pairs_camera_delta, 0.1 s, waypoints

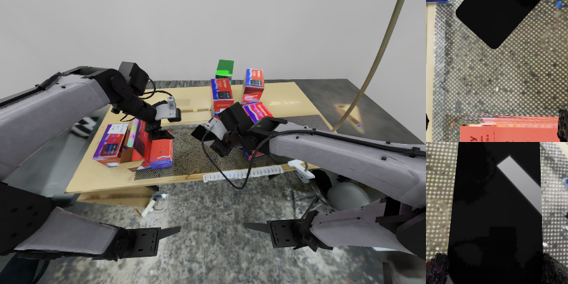R 22 1 513, -39 8 92, 58 -75 32, 69. L -168 -61 480, 42 30 86, 9 93 -37, 93. Camera 546, 2 -54 -84

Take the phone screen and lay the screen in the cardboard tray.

R: position x=-24 y=-40 z=-17 rotation rx=+3.2 ry=-14.5 rz=-20.2 grip=-14 | L: position x=+10 y=+6 z=+7 rotation rx=-0.8 ry=+2.0 rz=+1.8 grip=+1
